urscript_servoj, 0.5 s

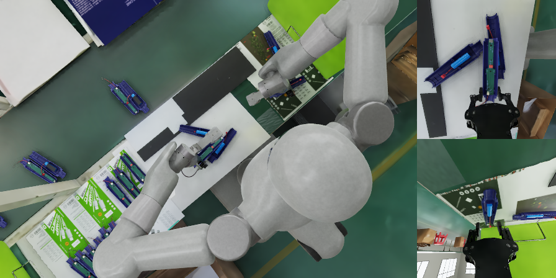R joints 101 37 -146 -122 105 68 -27, 205 -296 63, -13 -45 -88, 96 -26 -1, 47. L joints -80 57 119 -123 -44 51 -25, 214 164 47, -13 -17 -98, -99 -9 15, 38. Camera 187 141 1274, 5 -4 -100, -64 -77 0
servoj([1.7671, 0.6534, -2.5539, -2.1258, 1.8344, 1.1881, -0.4780]) # right
rq_move(85) # right
servoj([-1.3916, 0.9910, 2.0764, -2.1390, -0.7678, 0.8917, -0.4372]) # left
rq_move(118) # left

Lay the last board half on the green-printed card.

servoj([1.9275, 0.5981, -2.5699, -2.1892, 1.9284, 1.1900, -0.4469]) # right
servoj([-1.4804, 1.0357, 2.0522, -2.2118, -0.7867, 0.9440, -0.4976]) # left
rq_move(253) # left
